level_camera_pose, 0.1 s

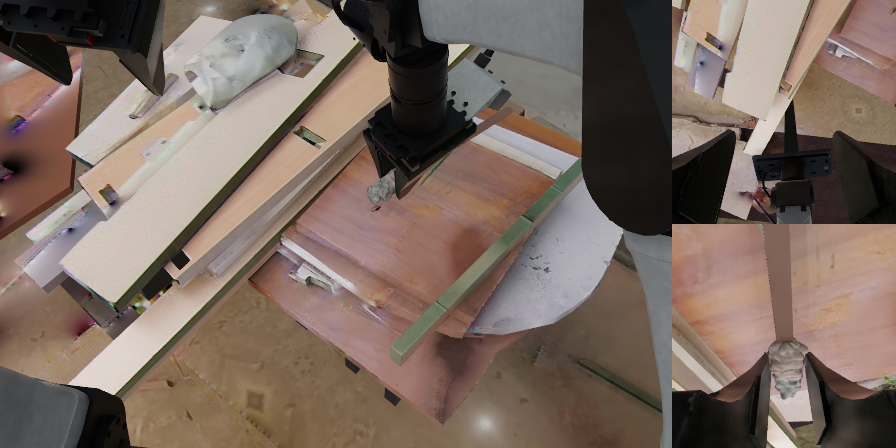R 49 512 440, 10 98 15, 56 6 -83, 28. L -199 280 367, 10 90 42, 97 0 -23, 81. Camera 551, -4 81 59, 100 5 0
R512628360510598515556506417028 L450570342510590542597500477081

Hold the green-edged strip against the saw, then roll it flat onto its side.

R519615358508599514564506424000 L459574341513590542596500472080
